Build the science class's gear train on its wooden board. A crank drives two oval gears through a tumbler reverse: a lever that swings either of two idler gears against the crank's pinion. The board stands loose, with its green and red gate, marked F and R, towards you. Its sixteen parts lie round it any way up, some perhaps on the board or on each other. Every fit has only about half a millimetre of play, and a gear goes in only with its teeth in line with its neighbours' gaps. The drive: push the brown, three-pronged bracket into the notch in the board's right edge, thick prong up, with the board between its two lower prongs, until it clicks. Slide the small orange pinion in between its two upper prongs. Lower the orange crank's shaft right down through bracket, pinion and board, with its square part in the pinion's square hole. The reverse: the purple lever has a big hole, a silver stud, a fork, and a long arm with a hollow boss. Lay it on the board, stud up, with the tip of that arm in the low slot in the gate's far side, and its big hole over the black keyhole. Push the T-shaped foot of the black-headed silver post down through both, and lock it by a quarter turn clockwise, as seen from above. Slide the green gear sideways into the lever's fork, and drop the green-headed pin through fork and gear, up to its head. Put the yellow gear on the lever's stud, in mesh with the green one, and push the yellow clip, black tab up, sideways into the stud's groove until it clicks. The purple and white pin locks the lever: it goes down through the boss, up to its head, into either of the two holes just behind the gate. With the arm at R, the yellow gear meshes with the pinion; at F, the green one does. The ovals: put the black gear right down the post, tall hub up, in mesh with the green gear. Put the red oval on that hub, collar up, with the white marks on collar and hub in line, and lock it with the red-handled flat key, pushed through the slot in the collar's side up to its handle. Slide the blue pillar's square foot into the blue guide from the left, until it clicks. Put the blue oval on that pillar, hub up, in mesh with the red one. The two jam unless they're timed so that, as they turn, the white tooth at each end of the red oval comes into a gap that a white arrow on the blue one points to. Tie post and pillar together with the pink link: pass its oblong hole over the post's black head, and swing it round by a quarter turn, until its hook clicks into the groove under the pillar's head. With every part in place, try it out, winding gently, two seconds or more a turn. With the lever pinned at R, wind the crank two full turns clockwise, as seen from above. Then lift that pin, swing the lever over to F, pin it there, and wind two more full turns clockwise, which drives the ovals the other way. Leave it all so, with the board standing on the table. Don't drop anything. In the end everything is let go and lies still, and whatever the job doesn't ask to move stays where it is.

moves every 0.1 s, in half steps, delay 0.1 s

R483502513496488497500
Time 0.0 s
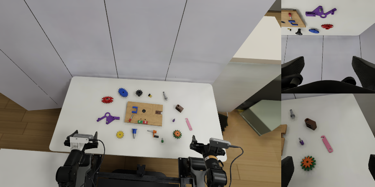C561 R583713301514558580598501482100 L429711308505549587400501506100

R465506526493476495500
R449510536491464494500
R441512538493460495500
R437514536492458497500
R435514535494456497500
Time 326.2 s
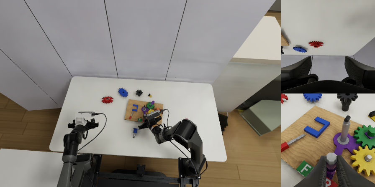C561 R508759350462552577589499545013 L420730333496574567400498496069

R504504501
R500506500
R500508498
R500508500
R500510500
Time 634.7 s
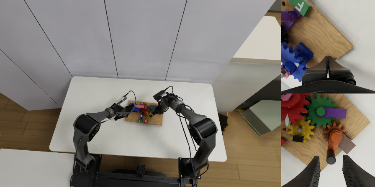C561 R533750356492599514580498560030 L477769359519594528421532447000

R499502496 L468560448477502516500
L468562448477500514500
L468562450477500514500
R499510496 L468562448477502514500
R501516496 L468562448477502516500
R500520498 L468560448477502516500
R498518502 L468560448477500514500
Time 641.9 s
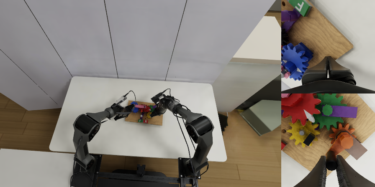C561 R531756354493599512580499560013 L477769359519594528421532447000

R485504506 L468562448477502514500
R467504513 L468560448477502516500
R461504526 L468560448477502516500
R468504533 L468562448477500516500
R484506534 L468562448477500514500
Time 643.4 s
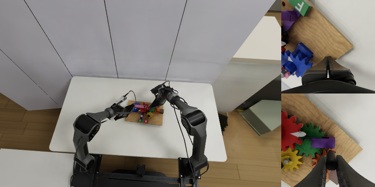C561 R531756369492599511580500560013 L477769359519594528421532447000

R550504478 L468562448477500514500
R544504467 L468562448477502516500
R540504458 L468560448477502516500
R529504448 L468560448477502514500
R522504441495500495490 L468562450477500514500
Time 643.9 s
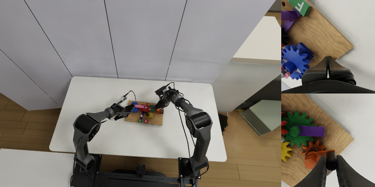C561 R537756367490598514580499559013 L477769359519594528421532447000

R511504437493498495490 L468562448477500514500
R501504435492498497490 L468560448477502516500
R487506437492498497490 L468560448477502516500
R474508441492498497490 L468562448477500514500
R462506449492498499490 L468562448477500514500
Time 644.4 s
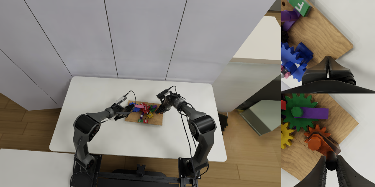C561 R539756360492599515581497559013 L477769359519594528421532447000

R453506455494496499490 L468560448477502514500
R456506460494494501490 L468560448477502516500
R452506469496492501490 L468560448477502516500
R452506482497494504490 L468562448477500514500
R464506488 L466562449477500514500
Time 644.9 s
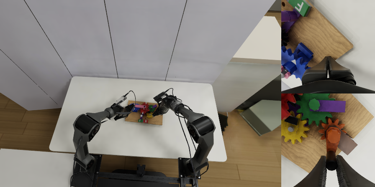C561 R534756355494599513580497559013 L477769359519594528421532447000

R474506496 L468560448477502514500
R482504499 L468560448477502516500
R486504500 L468560448477502516500
R489504502 L468562448477502514500
R491504503 L468562448477500514500
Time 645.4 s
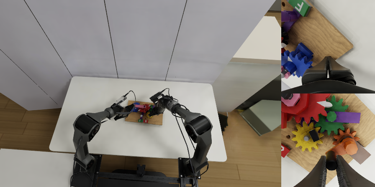C561 R528756356491599513580499560013 L477769359519594528421532447000

R494504501 L468560448477500514500
R501504494494500497490 L468562448477502516500
R506504491495500495490 L468562448477502516500
R508504489495500495490 L468560448477502514500
R508504487495500495490 L468560448477502514500
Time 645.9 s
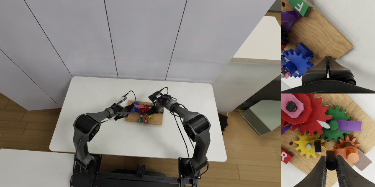C561 R526756358491599514580499560013 L477769359519594528421532447000

R508504487495498495490 L468562448477500514500
R508504487495498495490 L468562448477502516500
R508504489 L468560448477502514500
R506504491 L468560448477500514500
R505504493 L468562448477500514500
R503502494 L468562448477502514500
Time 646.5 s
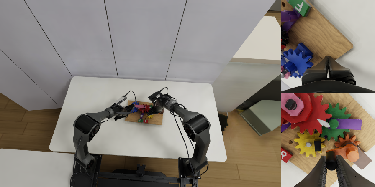C561 R526756357492599513580499560013 L477769359519594528421532447000

R503502494 L468560448477502514500
R503502496 L468560448477502516500
R503502496 L468562448477502516500
R503502496 L468562448477500514500
R500500498500500500518 L468560448477500514500
R500500500498500498518 L468560448477502516500
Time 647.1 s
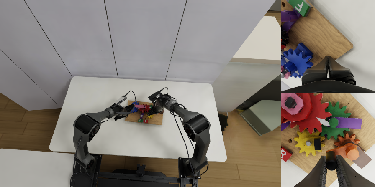C561 R526756357492599513580498560015 L477769359519594528421532447000

R500500500500500498513 L468562448477502516500
R495492507 L468562448477502514500
R490486512507500505500 L468560448477500514500
R490486512507500505500 L468562448477500516500
R490486512507500505500 L468562448477500516500
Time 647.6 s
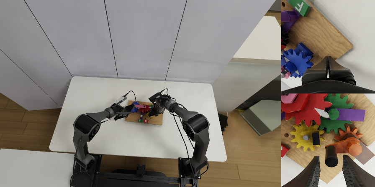C561 R528758355496600509580498560030 L477769359519594528421532447000

R490486512505500505500 L468560448477500514500
R490488510505500505500 L466560449477502514500
R492488509 L468562448477502514500
R493490507 L468562448477502516500
R495494503 L468560448477502516500
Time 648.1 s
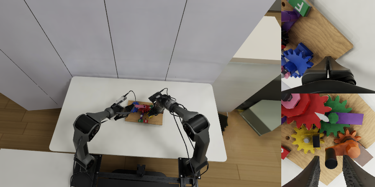C561 R527757356494599511580498560030 L477769359519594528421532447000

R498496502 L468560448477500514500
L468560448477502514500
L468562448477502514500
L468562448477502516500
L468560448477502516500
R502490498 L476536461484500511500
R502478498 L484510477489500506500
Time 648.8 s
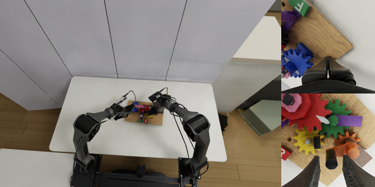C561 R527756356493599512580498560030 L477769359519594528421532447000

R502470498 L492488488495500503500
R505476495 L494484489
R525466482505508497500 L469450480501510506500
R545452473511514498500 L447418479509522508500
R560454468516520501530 L431416474515528509540
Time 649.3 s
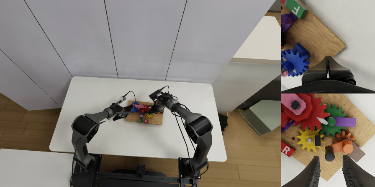C561 R527749356492599515581497558030 L474765356517595526419528448000

R564466470518522501530 L427436467514530511540
R565478475520522501516 L426454461512530512540
R551490485514516500500 L447470468508522510529
R549490488514516502500 L448468471511520508515
R551488485515516505500 L442464470513520508505
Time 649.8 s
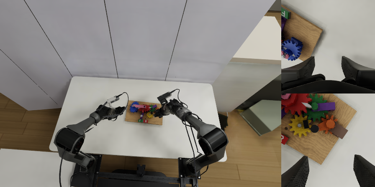C561 R537741350492596528588493547059 L460754351516594531410527467058

R556484481519520505500 L431458466516522511500
R547488486515516505500 L446468472513518508500
R545488487515516505500 L446468470514516511500
R549486486517516507500 L443464468518516511500
R554484483519520507500 L433460464522516514500
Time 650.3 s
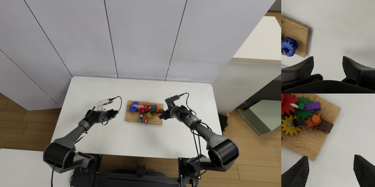C561 R545737347491591541593493537059 L448746346515591539405524481060

R541492487513514504500 L450470473516514511500
R541492487515516507500 L450470473518512513500
R545488483519516507500 L442466470522510516500
R550486482521518510500 L436464469525508519500
R545488485519518509500 L438466469523508520500
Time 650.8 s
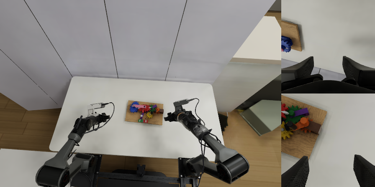C561 R553733344490584553597495525059 L436739340511585551402518492060

R537492488515514507500 L448470473521506520500
R530494491513512504500 L455474476517504517500
R526496492510510504500 L465478480516502513500
R523500494508508503500 L472484485512502510500
R517504495 L480486486508502510500
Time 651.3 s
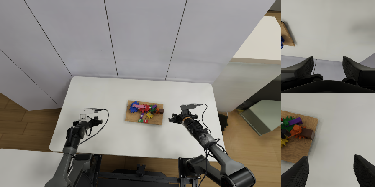C561 R558729342490577563599499516059 L426733336503578562400507496060

R511508498 L484488489507500507500
R506508499 L486490489507498507500
R506508499 L484492489507500509500
R509510497 L483492491507500509500
R509510497 L483490491507500509500
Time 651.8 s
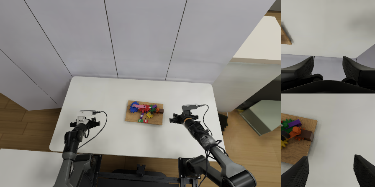C561 R559729342490576565599500515059 L422731334499575566400502496060

R506508499 L487492494505500507500
R504504501 L493496495
L497498495
L499500496
hold
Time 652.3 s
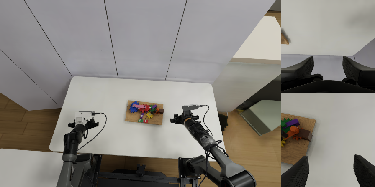C561 R560730342491576565599500514059 L420730333496574568400499496060

hold
hold
hold
hold
hold
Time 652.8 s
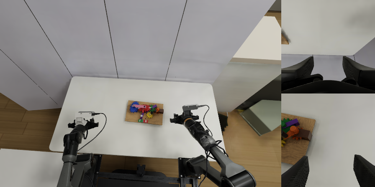C561 R560730342491576565599500514059 L420730333496573568400498496060

hold
hold
hold
hold
hold
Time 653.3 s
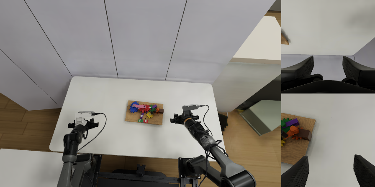C561 R560730342491576565599499514059 L420730333496573568400498496060

hold
hold
hold
hold
hold
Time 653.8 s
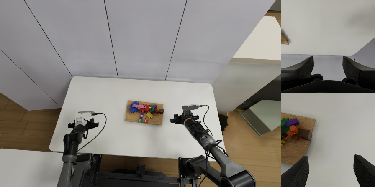C561 R560730342491576564599499514059 L420730333496573568400499496060

done
